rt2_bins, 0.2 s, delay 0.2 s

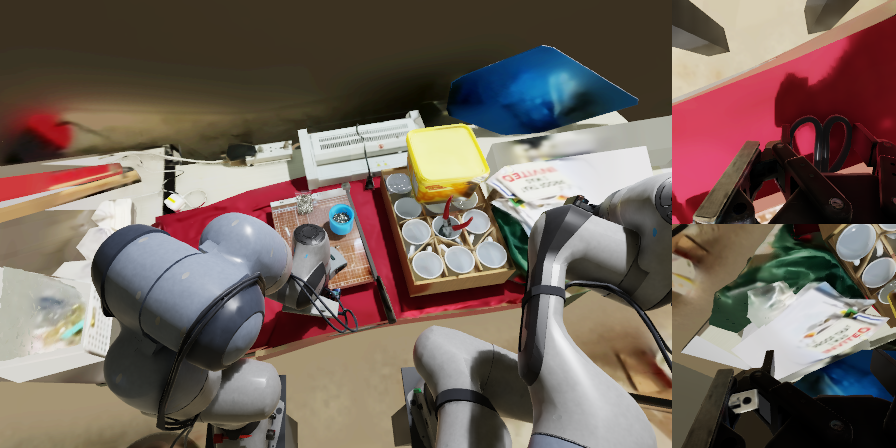R 244 -508 419, 40 -32 -86, 62 79 -1, 88. L 249 68 18, -14 3 -99, 18 98 0, 62. Camera -123 16 1096, 51 -2 -86, -6 -100 -1

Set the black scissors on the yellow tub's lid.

0 128 128 128 128 128 128 0 126 129 128 129 129 107 190
